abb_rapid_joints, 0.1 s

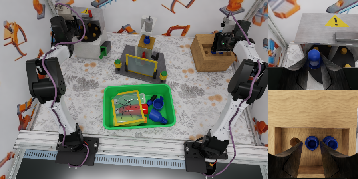R joints -14 126 106 -24 -16 -14, 564 -416 123, 74 8 -67, 11 -99 0, 39. L joints 11 111 80 26 9 1, 592 387 226, 99 2 -11, 2 -100 0, 22. Camera -131 35 850, 47 1 -88, 5 -100 1
T_ROB_R: MoveAbsJ [-13.8,125.9,105.5,-24.0,-16.0,-14.0], vmax, fine, tool0;
T_ROB_R: g_MoveTo 38.7;
T_ROB_L: MoveAbsJ [10.8,110.8,79.8,26.0,8.6,1.2], vmax, fine, tool0;
T_ROB_L: g_MoveTo 21.6;

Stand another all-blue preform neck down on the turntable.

T_ROB_R: MoveAbsJ [-13.9,126.3,105.6,-23.5,-16.0,-13.6], vmax, fine, tool0;
T_ROB_R: g_MoveTo 39.8;
T_ROB_L: g_MoveTo 10.2;
